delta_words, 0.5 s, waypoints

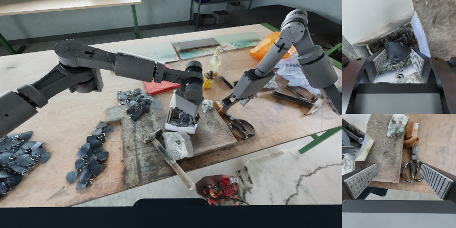R 262 467 424, -7 98 16, 92 0 38, 81. L 66 544 424, 2 97 24, 82 12 -56, 52. Base. Head 0 50. Camera 621, 0 77 64, 100 0 0

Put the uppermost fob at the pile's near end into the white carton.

R right 0 tipaway 0 L down 7 tipaway 0 close 4 B500500500 E500500
